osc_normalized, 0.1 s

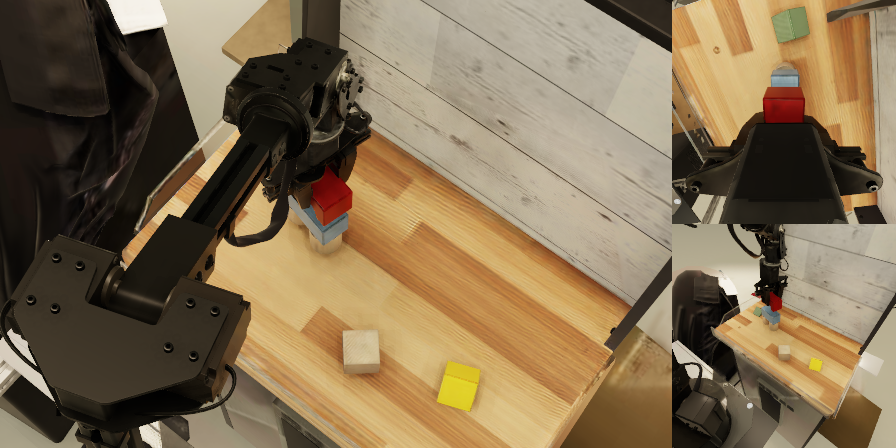R 298 96 102, -2 0 -100, 97 -26 -2, 29. Camera 11 -147 849, 32 25 -91, 62 -79 0

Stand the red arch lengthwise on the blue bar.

[0.001, 0.002, -0.016, 0.000, 0.000, 0.000, 1.00]
